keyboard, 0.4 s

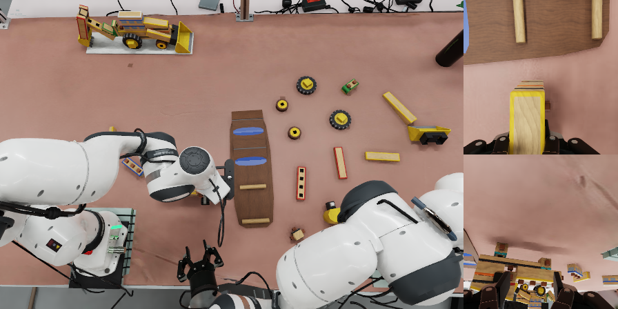R -138 938 -2, -26 60 75, -94 2 -34, 56. L -109 967 191, -1 100 0, 1 0 -100, 32. Camera 1057, -2 95 31, 100 3 0

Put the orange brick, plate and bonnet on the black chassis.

R> x1 L> f2 x32
